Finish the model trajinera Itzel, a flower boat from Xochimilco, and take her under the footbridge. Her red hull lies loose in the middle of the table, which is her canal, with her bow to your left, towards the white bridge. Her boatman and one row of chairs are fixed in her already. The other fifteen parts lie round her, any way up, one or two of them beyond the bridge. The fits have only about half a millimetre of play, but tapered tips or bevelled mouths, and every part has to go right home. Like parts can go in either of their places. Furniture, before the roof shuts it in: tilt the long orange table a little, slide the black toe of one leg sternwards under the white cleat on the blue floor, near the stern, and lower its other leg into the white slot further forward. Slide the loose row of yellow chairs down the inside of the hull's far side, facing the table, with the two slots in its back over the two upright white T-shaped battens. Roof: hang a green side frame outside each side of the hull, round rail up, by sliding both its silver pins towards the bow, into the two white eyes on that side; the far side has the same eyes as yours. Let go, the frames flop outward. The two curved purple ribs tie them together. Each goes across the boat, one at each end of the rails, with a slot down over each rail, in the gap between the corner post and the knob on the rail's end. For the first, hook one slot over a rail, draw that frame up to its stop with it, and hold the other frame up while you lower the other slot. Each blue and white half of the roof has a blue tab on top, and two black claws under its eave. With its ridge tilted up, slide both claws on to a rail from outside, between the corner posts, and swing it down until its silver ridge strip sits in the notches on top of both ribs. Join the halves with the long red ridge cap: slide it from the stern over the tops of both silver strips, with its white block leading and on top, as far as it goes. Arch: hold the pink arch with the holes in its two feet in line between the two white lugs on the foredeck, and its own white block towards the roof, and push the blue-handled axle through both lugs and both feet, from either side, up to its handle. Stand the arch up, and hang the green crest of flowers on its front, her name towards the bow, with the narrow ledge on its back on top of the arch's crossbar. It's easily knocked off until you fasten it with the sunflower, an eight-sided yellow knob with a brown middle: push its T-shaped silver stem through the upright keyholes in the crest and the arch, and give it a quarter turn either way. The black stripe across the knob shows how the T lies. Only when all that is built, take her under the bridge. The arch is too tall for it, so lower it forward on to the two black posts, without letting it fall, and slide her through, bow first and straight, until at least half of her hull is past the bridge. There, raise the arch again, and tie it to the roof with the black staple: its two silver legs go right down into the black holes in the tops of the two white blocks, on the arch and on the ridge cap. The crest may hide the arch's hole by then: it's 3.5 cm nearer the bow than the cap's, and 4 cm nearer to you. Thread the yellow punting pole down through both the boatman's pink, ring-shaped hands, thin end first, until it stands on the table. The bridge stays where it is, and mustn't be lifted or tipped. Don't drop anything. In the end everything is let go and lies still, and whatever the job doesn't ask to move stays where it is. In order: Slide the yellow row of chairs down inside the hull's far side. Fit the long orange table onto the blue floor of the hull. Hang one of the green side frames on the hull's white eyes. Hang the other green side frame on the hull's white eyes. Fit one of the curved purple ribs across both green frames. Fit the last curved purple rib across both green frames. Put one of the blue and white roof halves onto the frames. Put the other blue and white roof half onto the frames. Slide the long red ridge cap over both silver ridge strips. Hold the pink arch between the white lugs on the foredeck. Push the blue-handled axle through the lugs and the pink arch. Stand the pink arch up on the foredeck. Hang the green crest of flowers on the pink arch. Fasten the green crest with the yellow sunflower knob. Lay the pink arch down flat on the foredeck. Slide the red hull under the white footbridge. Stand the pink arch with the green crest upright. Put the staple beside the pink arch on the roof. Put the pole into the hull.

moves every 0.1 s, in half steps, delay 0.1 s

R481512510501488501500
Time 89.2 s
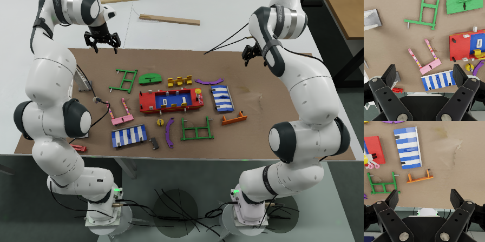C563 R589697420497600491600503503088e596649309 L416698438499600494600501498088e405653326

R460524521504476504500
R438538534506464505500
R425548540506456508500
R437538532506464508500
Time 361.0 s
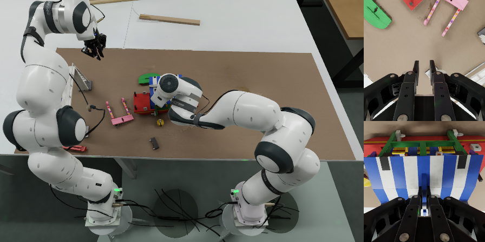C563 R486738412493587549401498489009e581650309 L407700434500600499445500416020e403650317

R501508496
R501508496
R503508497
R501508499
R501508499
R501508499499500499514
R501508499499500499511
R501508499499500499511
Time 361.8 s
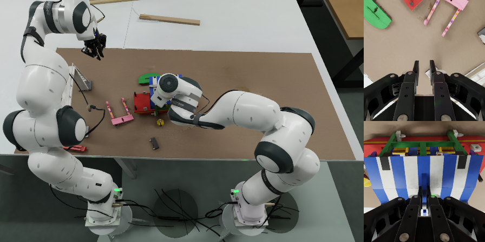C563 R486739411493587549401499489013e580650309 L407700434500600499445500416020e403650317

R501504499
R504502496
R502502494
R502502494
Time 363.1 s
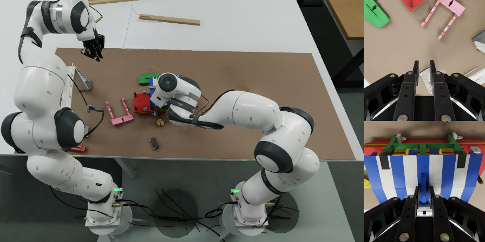C563 R486739410494588547401499489020e580650309 L407699430501600498454498411020e403649314

R508440475 L488478426489464498500
R535434478500508503500 L487478421489462498500
R560434481496516504500 L484480416487458497500
R563440486496514504500 L487484427487464497500
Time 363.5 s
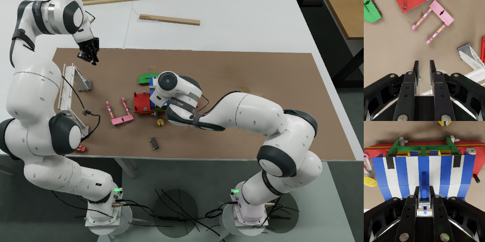C563 R488734407495589545400499491020e582650306 L405695421502600493470494405020e402648309

R579446495493518505500 L483486429487466497500
R592454499490524505500 L483486432487464497500
R601458504489528506500 L482488430487462497500
R605458508489530506500 L477488429486462495504
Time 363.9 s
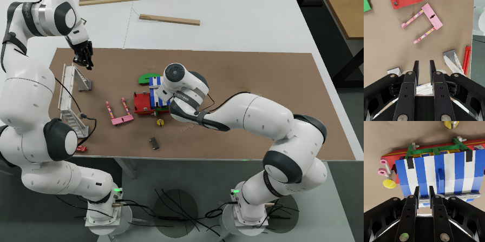C563 R498730406498592540400497502020e585648301 L402692412503599488487489402020e401647304

R607458506489530506500 L474488429486460495500
R605458505489528506500 L475490432487462494500
R605458502489530506500 L473490434487460494500
R605458502488530508500 L476492433487460494500
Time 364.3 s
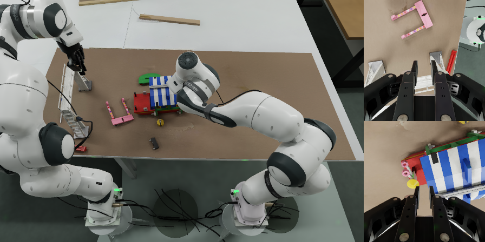C563 R512727408502595531402496518020e589648298 L396691403505599483505483402024e399647300

R604460504488530508500 L476492433485460492500
R604460504488530508500 L476492436485460492500
R604460506488530508500 L475492438485460492500
R601458507488530508500 L475492438485462492500
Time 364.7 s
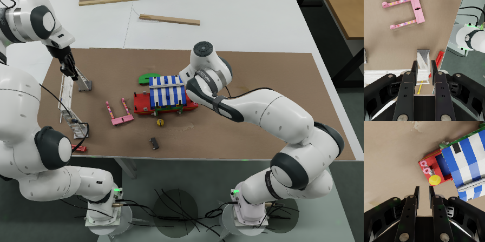C563 R527725408503598522406496534020e592647295 L390690395508597479523478405024e398647296

R600456508488530508500 L474494439485462492505
R598454510488532508500 L474494439487462494505
R597454511489530506500 L474494442487460494505
R597454511489532506500 L471494439485460492500
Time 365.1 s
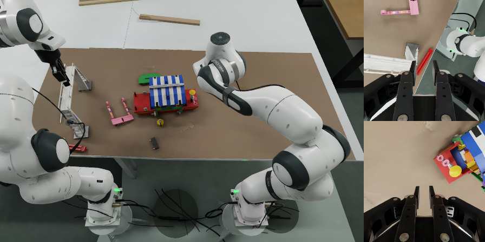C563 R542723409503599512412497548020e594647294 L383690387512596475540472413028e398647293

R597454511488532508500 L468492437485458492500
R586456512489530506500 L472494444485462492500
R580458512490530505500 L465494440485458492500
R573460514490528505500 L461494436483454493500
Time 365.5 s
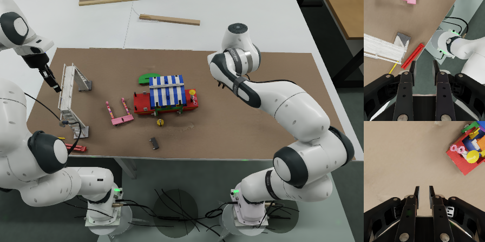C563 R556720409502600503420500560020e595647295 L376690379517594471555467424029e397647290

R552466514495522503500 L473494449487464494500
R529472515499516501500 L468496448484460494505
R514478515501510501500 L467498447483458495505
R505480512503508500500 L477498456486466495505
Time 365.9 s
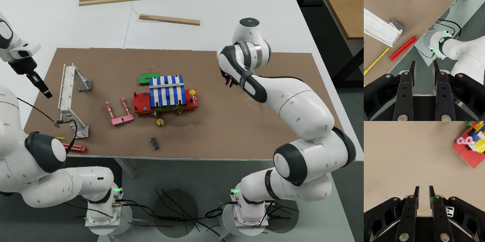C563 R563718409500600498425501566020e596647296 L368690371523592468569462438031e396647289

R505480512503508500500 L475500459486466495500
R505478512503508500500 L478502462486466495500
R506480511503506500500 L476502463486466495500
R506486508 L484502473488474495500
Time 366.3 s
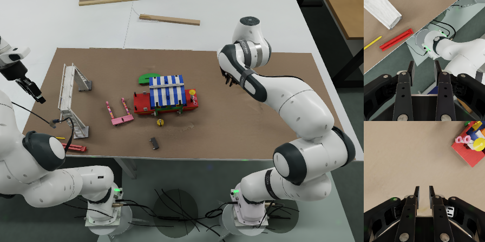C563 R563716410500600499426501567020e596647296 L362691365528590467578458453034e396647288

R504494504 L487502478488478495500
L492502482488480495500
L492502485488482495500
L492500488490482496500
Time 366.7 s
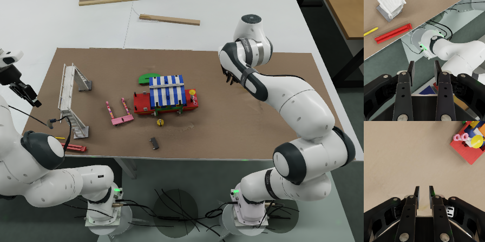C563 R563715411500600500427500569020e596647296 L359692361532589467582457463034e396647288

L492500488490484496500
L494500489490484496500
L492500488490484496500
L495498490491486495500
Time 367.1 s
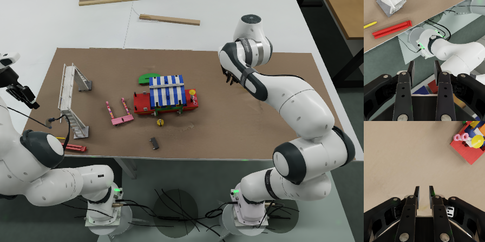C563 R563715411500600499427500569020e596647296 L357693360534588466584456470034e395647289

L498496493493490496500
L503494497494494495500
L506494500496494496500
L506494500496496496500
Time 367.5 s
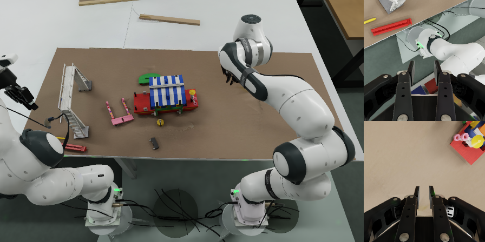C563 R563715411500600499427500568020e596647296 L356694359535587466585455473034e395647289

L506492500496496496500
L504492501498496496500
L504492504
L503492505
